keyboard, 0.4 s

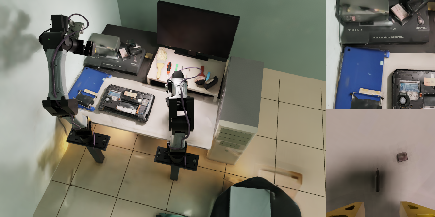R 66 1229 725, -1 100 9, 94 -2 33, 26. L -365 909 854, 16 78 60, 97 -2 -23, 94. Camera 1284, 0 86 51, 100 0 0

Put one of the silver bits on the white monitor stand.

R> f4 x1
